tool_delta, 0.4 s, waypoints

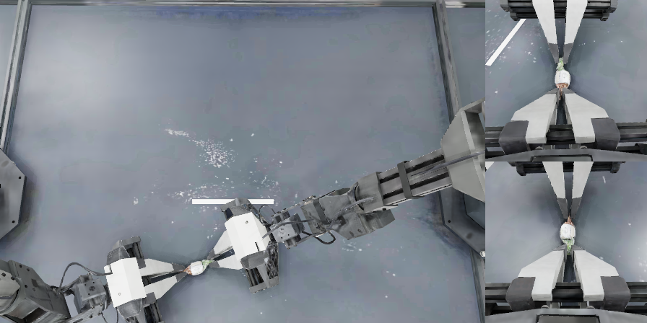R -35 782 61, -79 53 -29, -35 0 94, 6. L -100 782 38, 80 52 29, 34 -1 -94, 4. Camera 795, 1 96 29, 100 -1 0

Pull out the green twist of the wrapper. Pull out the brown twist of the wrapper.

R507502493500500500494 L508500494500500500496
